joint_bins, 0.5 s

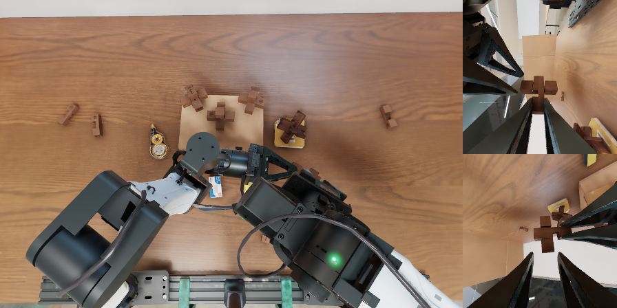R joints 53 73 61 -70 40 -98, 221 -144 211, 58 -32 -75, 54 84 6, 36. L joints -38 116 42 74 62 88, 246 -110 167, -14 -99 -1, -2 2 -100, 17. Camera 145 4 705, 25 1 -97, 0 -100 -1

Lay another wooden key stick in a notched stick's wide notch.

124 114 149 96 105 170 217 128 128 128 128 128 128 0
